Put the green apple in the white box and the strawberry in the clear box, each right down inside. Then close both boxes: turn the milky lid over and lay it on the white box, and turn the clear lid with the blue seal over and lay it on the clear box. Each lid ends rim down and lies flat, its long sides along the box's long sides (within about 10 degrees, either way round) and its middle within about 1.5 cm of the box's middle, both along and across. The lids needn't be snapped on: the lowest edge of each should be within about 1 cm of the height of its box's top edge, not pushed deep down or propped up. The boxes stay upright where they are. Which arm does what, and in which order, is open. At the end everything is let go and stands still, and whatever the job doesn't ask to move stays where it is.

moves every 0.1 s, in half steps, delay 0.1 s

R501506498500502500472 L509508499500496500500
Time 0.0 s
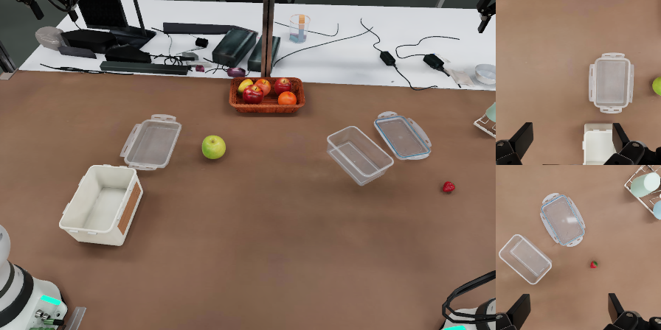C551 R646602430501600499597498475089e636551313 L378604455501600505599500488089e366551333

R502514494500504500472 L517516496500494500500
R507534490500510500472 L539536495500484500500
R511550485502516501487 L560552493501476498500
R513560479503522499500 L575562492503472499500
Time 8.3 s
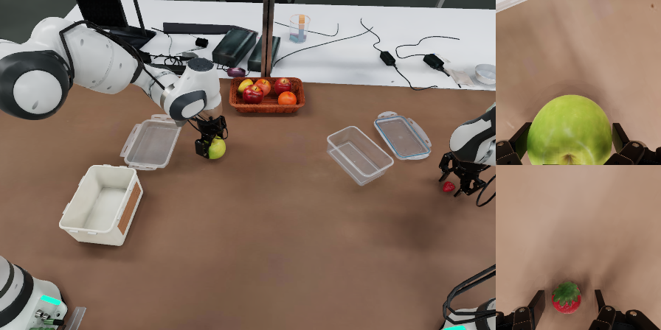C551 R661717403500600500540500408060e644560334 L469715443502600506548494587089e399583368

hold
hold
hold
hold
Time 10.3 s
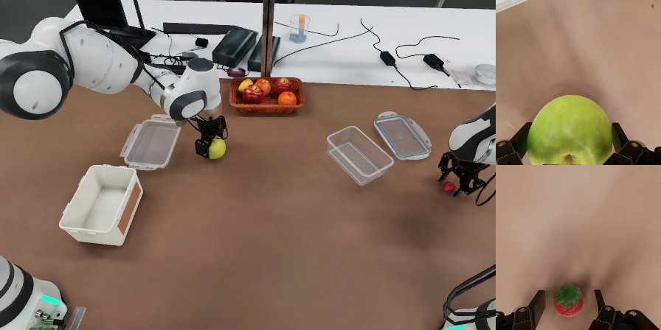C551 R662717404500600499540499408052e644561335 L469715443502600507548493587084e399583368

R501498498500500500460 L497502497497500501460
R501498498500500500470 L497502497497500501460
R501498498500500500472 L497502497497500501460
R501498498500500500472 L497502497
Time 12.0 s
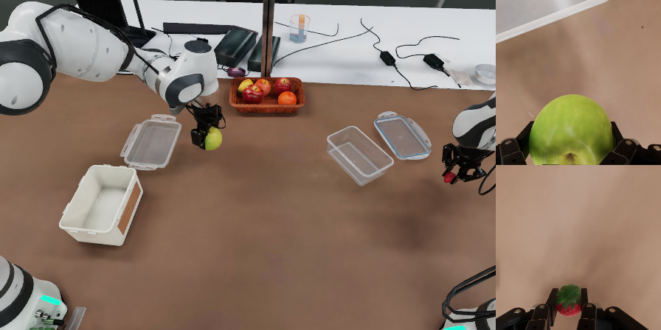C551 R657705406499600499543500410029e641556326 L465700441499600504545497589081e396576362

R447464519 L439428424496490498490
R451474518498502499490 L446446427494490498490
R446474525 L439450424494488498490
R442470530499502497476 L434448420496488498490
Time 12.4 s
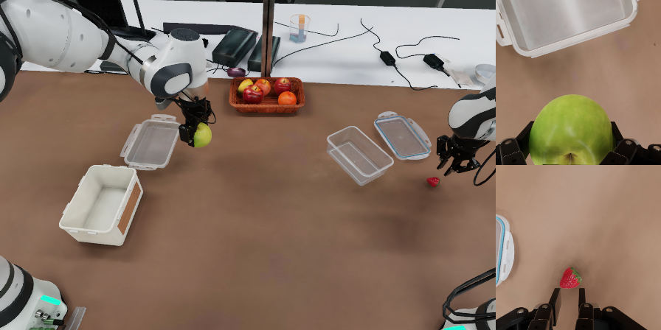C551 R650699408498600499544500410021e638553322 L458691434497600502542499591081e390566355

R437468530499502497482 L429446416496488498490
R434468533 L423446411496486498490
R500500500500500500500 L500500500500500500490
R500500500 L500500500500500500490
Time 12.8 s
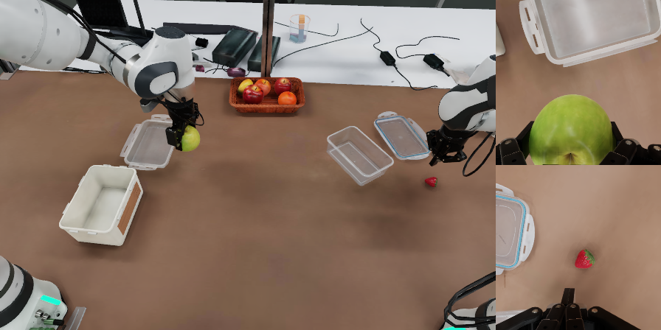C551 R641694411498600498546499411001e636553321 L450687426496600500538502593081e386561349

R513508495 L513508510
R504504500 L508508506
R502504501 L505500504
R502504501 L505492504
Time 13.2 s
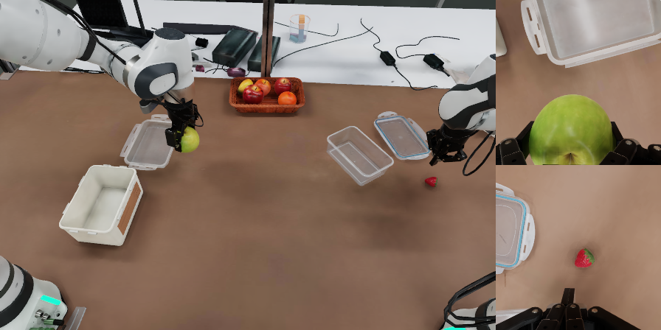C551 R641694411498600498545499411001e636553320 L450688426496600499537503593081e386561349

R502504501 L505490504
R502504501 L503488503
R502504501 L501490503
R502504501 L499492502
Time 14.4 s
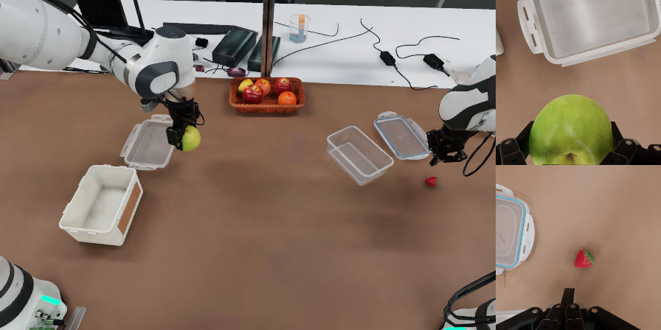C551 R642694411498600498545499411001e636553320 L451687427496600499538502592081e386561349

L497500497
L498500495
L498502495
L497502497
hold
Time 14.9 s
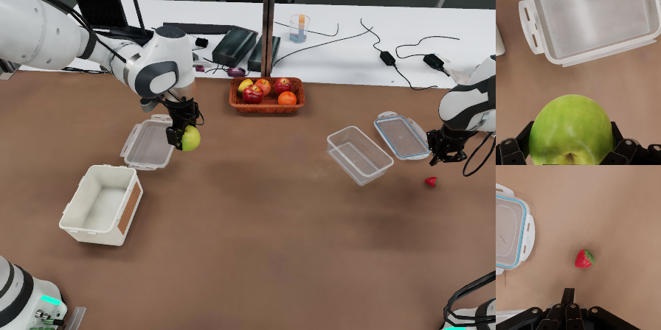C551 R642694411498600499545500411001e636553320 L451687427496600499538502593081e386561349

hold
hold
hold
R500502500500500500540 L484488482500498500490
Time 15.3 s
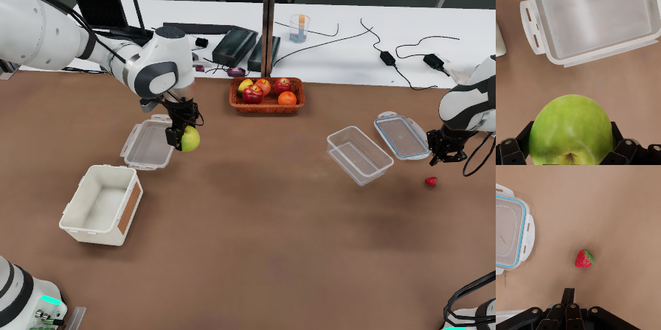C551 R642694411498600499545500411001e636553320 L450687426496600499538502593081e386561349

R500502500500500500540 L464476461500494500490
R500502500500500500540 L462474460
R500502500500500500540 L453466447501492498490
R500502500500500500534 L448464439499490497490
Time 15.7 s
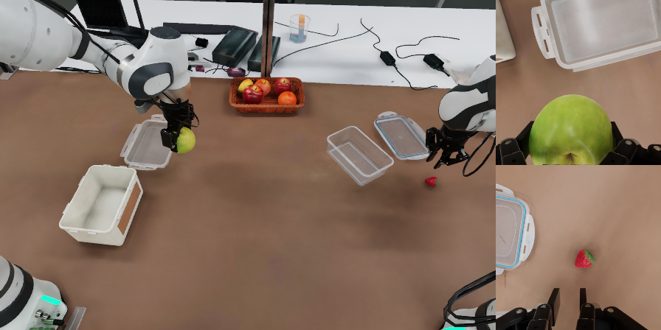C551 R642694411498600499545500411033e636553320 L446685423494600500536502593081e384558345

R500500500500500500521 L446464432498490495490
R500500500500500500509 L442470428498488495490
L438476426495488496490
L438480426495488496490
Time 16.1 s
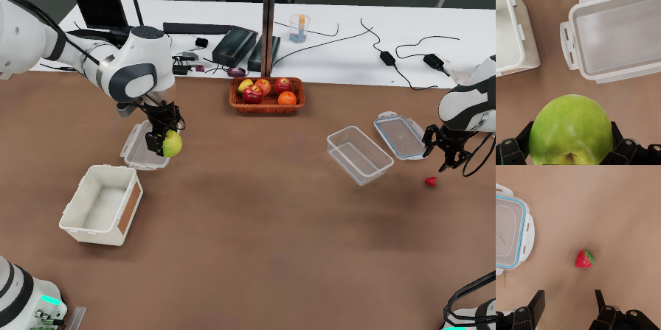C551 R642695411498600499545500411061e636553321 L437681415493600499532503595081e379553335

L437486428495488496490
L435488427495488496490
L438488431495488496490
L436488430495488496490
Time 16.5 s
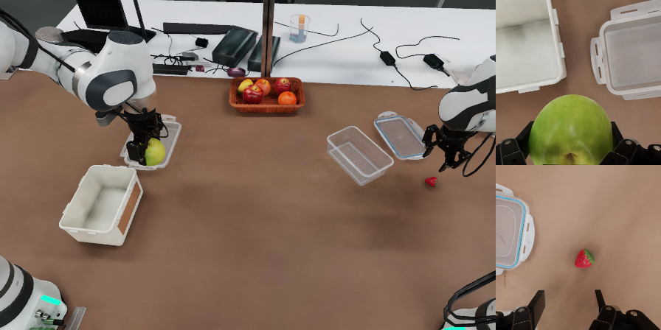C551 R642695411498600499545500411061e636553321 L427680404492600497527505596081e374549325

L436488432495488496490
L437488432494490498490
L435488433494490498490
L435488433495490496490
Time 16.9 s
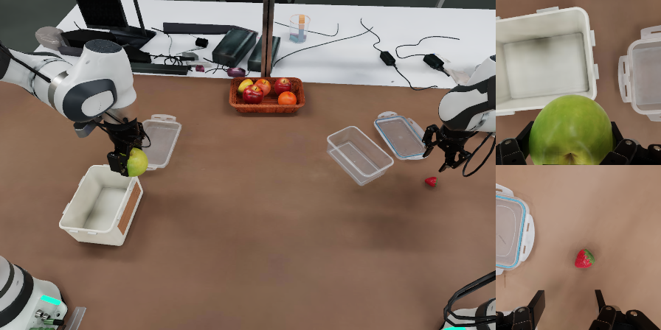C551 R642695411498600499545500411061e636553321 L416680395490599495522507597081e369548315

L438490435495488496490
R500496500 L435492438495488496490
R500492500 L436494441496490494490
R504480500500504500500 L437502448496490494490
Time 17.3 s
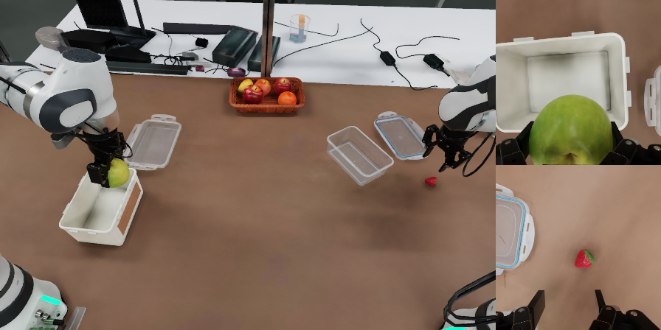C551 R642695411498600499545500411061e636553320 L404680386487599492516510598081e365548305

R507468499500506500500 L437510454496490494490
R514458497501508498500 L452528469496494494490
R520450493501510498500 L468544482497498492490
R524452489499510497500 L490560498499500491490
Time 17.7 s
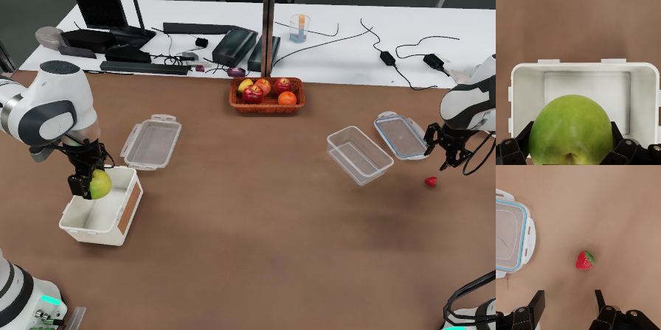C551 R642693411498600500542500409061e636553320 L393684378486599490509512599081e362548298

R529458484499512497500 L501572507499502491490
R532476481499510497500 L510586513499504493490
R530492480499508497500 L513594514496504494490
R527504477497508497500 L515592517495504496490
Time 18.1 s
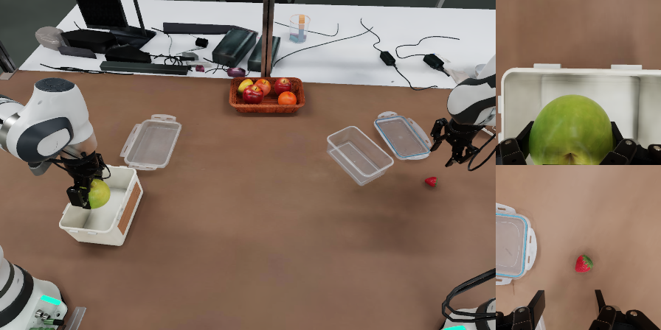C551 R646689412498600501537501407061e637552317 L391693377488599491509510599081e364548302

R523506481497506497500 L515580517495504496490
R517506485 L515568517
R515504491 L516556520
R513504495 L515544521
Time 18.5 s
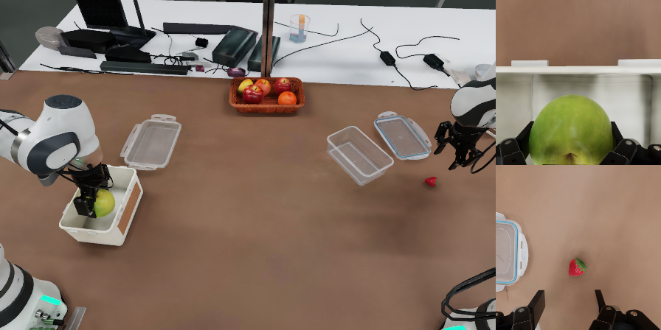C551 R648691410498600500534500406061e637552317 L391703376489599490510512599081e368548314

R512504497 L515536521
R512506497 L517532522
R512506497 L517530522
R512508497501500498500 L517530522
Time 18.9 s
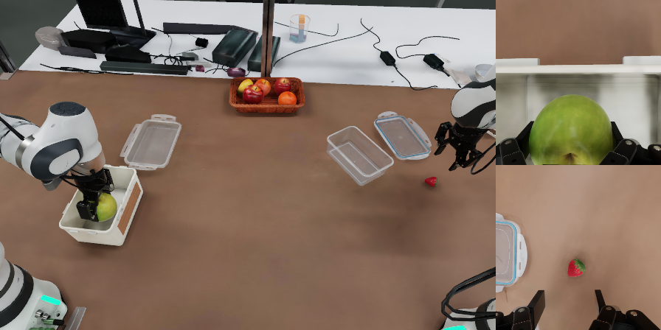C551 R648691409498600500533500406061e637552317 L391708376489599489511512599081e369548320

R512508497 L515530521
R512506498 L515528521
R510504498 L515522521
R507504499 L515516521
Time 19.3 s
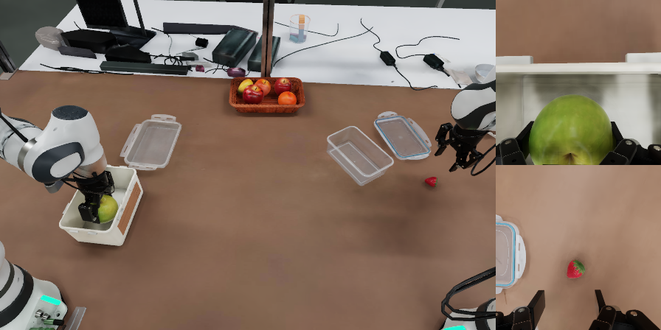C551 R648692409499600500533501406061e637552317 L391710376489599489511512599081e370549324

R507504499 L515512521
R507502499 L515510521
R504502500 L515510521
L512510518
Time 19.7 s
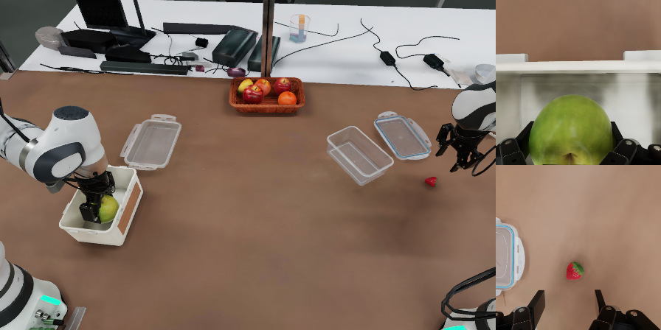C551 R649692409499600500532501405061e637552317 L392711377490599490511512599081e370549326

L510510513
L506508507
L502504501
hold
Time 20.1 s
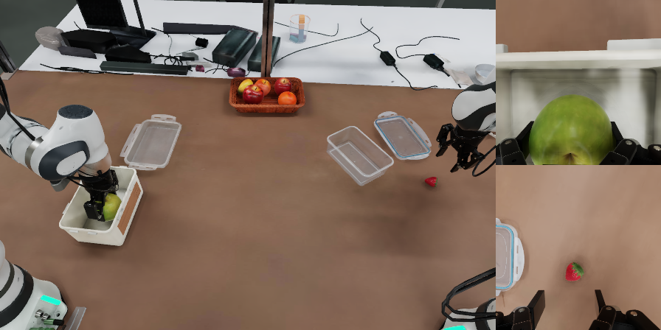C551 R650692409499600500533500406061e637552317 L393713379490599489511512599081e371550329

L498496499
L496494498
L496494498
R500510500 L496494498
R501520498 L496494498
R503550499498502499500 L496494498
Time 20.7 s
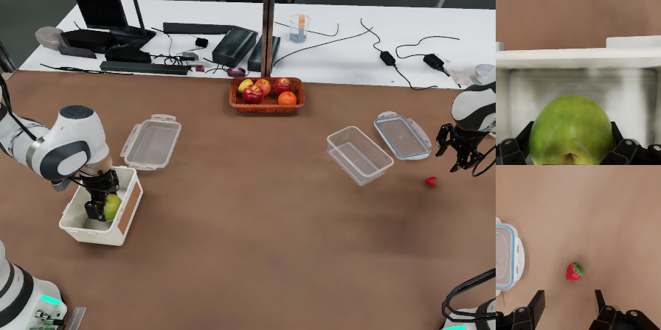C551 R649692409499600500533501406061e637552318 L393713379490599489511512599081e371550330

R503574497 L496494498
R503584497 L499494497
R502584496 L499494497
R501574498 L499494497
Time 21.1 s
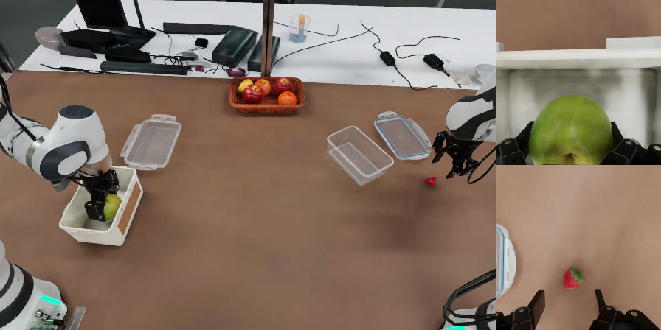C551 R650701409500600500533500406061e638554324 L393713379490599489511512599081e371550330

R500560500 L497496497
R499538502 L498496495
R500528504 L498498495
R500520506
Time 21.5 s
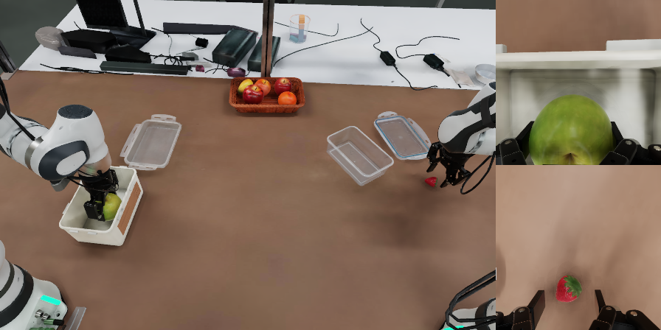C551 R650711408500600499533500406061e639558331 L393712379490599489511512599081e371550329

R500518506
R500520506
R500520506
R501518507
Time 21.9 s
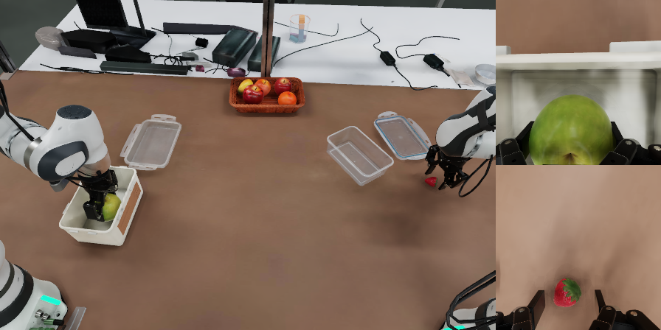C551 R650714407500600500533500406061e640559333 L393712379490599490511511599081e371550328

R501518507
R501516509
R501512509
R500508506
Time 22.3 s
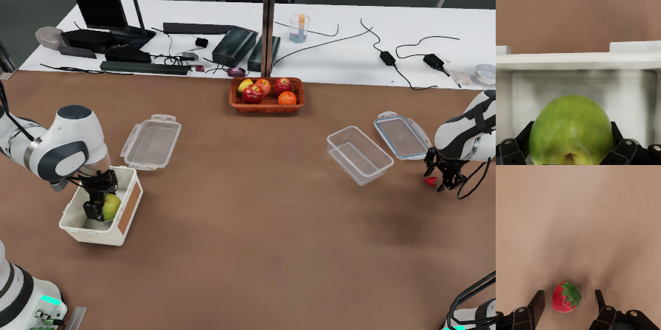C551 R650716407500600500533500406061e640560335 L393712379490599490511511599081e371550328

R500504506
R500502506
R500500506
R500500506
R500500506
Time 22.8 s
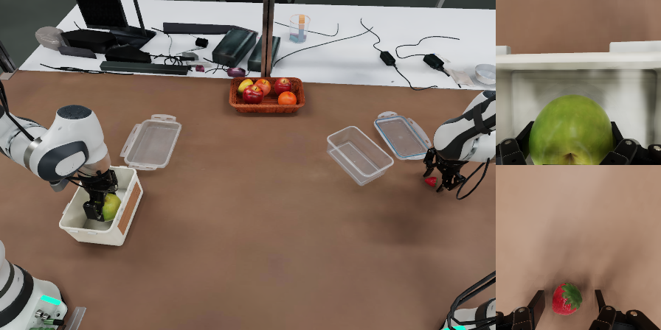C551 R650717408500600500533500406061e640561336 L393712379490599490511511599081e371550328

hold
hold
hold
hold
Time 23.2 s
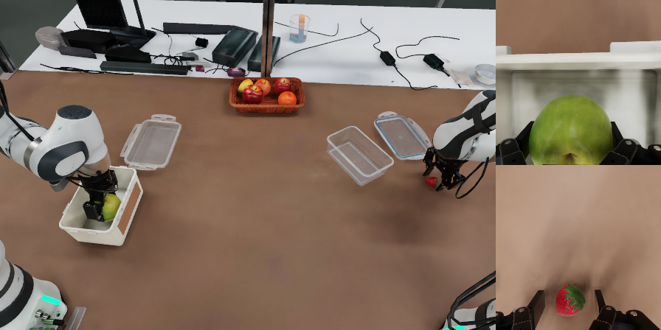C551 R650717409500600500533500405061e640561336 L393712379490599489511512599081e371550328

hold
hold
hold
R499498497498500499460 L501500503500500500514
R499498497498500499460 L501500503500500500509
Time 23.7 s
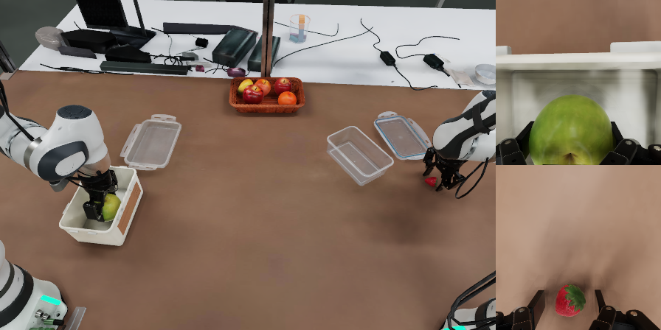C551 R650717409500600500532500405061e640561336 L393712378490599489511512599081e371550328

R499498497498500499460 L501500503500500500509
R501498498500500500460
R503498497500500500470
R503500497500500500471
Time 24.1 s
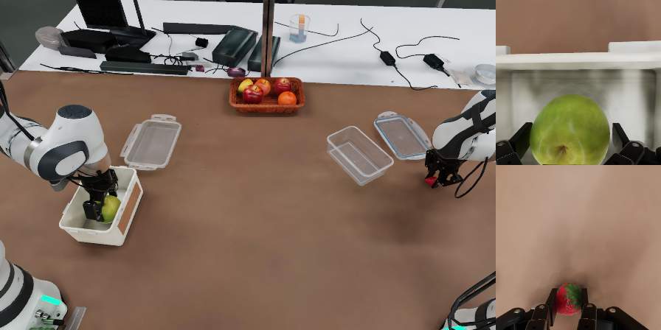C551 R650717409500600499532499405030e640561336 L393712379490599489511512599089e371550328

R502500496500500500471
R501500498500500500471
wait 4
R499488497 L500482500
R496478498 L501462498
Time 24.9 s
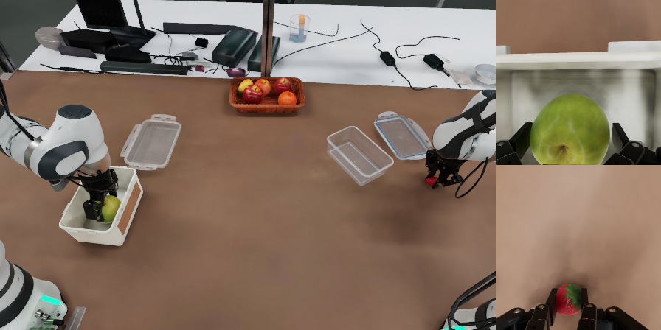C551 R650717409500600499532499405030e640561336 L393712379490599489511512599089e371550328

R482446507500498500490 L502414501
R466414514500496500490 L504368502
R445396527500494500490 L509356510503508497500
R428388532500492500490 L514358519506516496500
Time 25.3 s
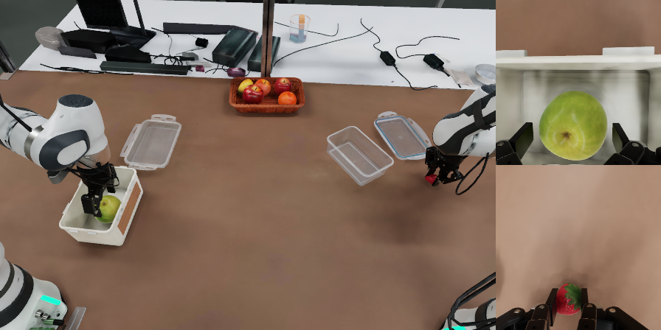C551 R648713410500600498533498406030e639560334 L393703379488598486510515598089e369548321

R418402535499492502490 L524388532505526493500
R418418535499492502490 L534418543501534492500
R436444529 L534450538497530492500
R438456528499496502490 L541464548494534493500
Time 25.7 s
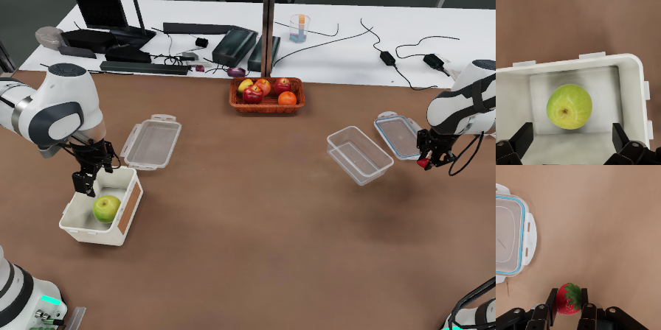C551 R637699415500600498537498407030e635556327 L396686385487599491523512597089e365547306

R437460530499496502490 L546468556493538495500
R443464526 L542476555493534495500
R437464530499496502490 L547480563493538497500
R434464533499494502490 L547482570494540500500
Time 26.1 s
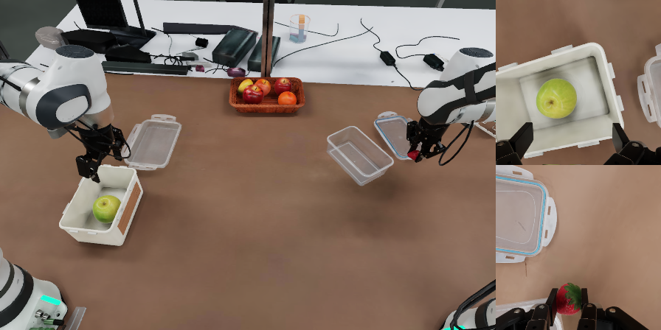C551 R629694418500600497540497408030e633555326 L402680391488599493539512591089e366547308

R426464536499494502490 L550482577493544501500
R423466539499494502490 L552482583494546504500
R420470540499494502490 L556486584494548504500
R419476542499494502490 L557488587494548504500
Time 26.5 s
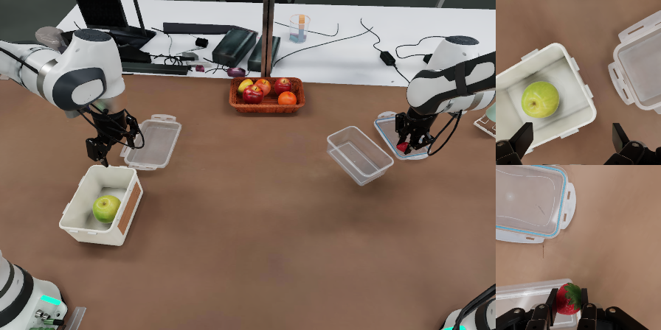C551 R619689422499600497543497410030e631555326 L409675401486599494557513581089e369548316

R416484545499494502490 L559492588493550506500
R415490547497494503490 L558494589493550506500
R428496541497494503490 L550498577493540506500
R429504540497494503490 L550502577493540506500
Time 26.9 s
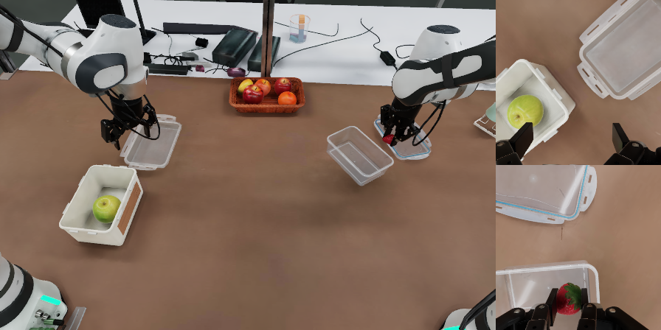C551 R608685426499600496546497411030e629556328 L417672412482598496574516566089e373549326

R427512539497494501490 L549504579493542506500
R430528533 L553506585492546508500
R432542528497496501490 L556508589494546508500
R448562519 L560516590493548510500
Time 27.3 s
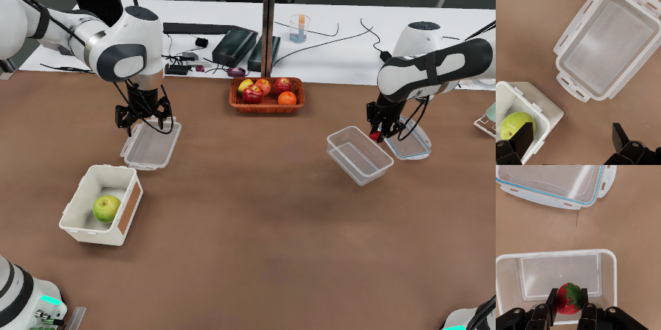C551 R599686430499600495548496412030e626559333 L424671422479598498585520549089e377553335

R464574518498496504490 L560522590492548510500
R479584519 L560532590491548511500
R485588520 L558540589491546511500
R487588521 L553552585490546513500
